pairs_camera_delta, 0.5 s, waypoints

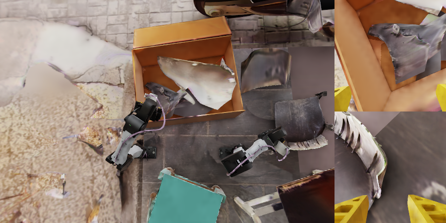R 687 204 1300, 73 31 61, -54 80 24, 41. L -93 -25 1136, 12 -37 92, 95 30 -1, 89. Camera 1443, -8 -18 -98

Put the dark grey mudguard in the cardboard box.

R: position x=+48 y=+12 z=+27 rotation rx=+0.9 ry=+1.8 rz=-0.3 grip=+1 | L: position x=+1 y=-1 z=+0 rotation rx=+0.2 ry=+0.2 rz=+0.0 grip=+1
